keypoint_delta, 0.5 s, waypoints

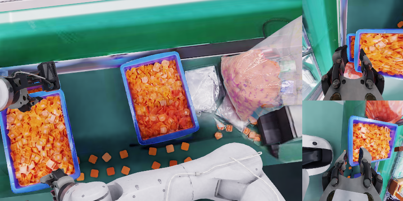R -247 963 -25, -56 80 19, -23 -37 90, 34. L -303 966 215, 25 93 26, 25 20 -95, 34. Camera 1151, 0 98 19, 100 0 0

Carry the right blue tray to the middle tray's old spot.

R682515570500500503498493510 L671509570501502497500499506
